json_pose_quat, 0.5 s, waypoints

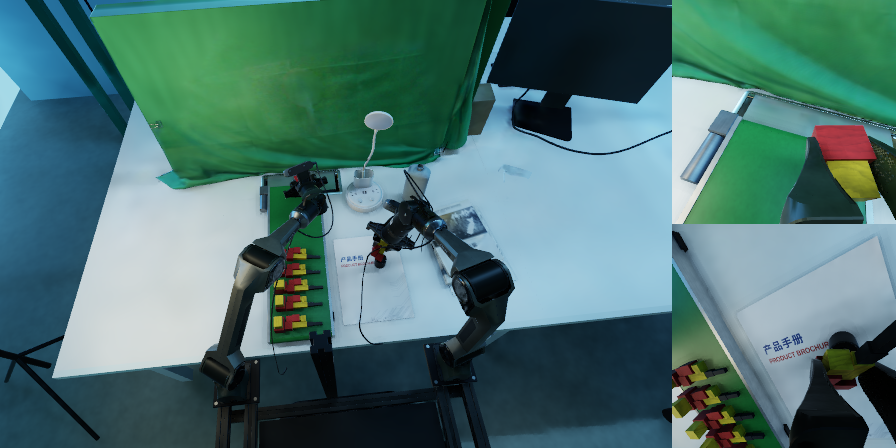R 321 -147 104, 12 26 -96, -41 -87 -29, 35. L 586 89 109, 81 23 -53, 30 -95 5, 38. Camera -173 15 1040, 53 -3 -85, -8 -100 -2
{"right": {"position": [0.321, -0.147, 0.104], "rotation": [0.141, -0.965, 0.218, -0.031], "gripper": 0.035}, "left": {"position": [0.586, 0.089, 0.109], "rotation": [0.051, -0.864, -0.146, -0.480], "gripper": 0.038}}

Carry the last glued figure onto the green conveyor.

{"right": {"position": [0.325, -0.154, 0.111], "rotation": [0.129, -0.972, 0.187, -0.062], "gripper": 0.000}, "left": {"position": [0.490, 0.038, 0.093], "rotation": [-0.159, -0.841, -0.485, -0.180], "gripper": 0.000}}
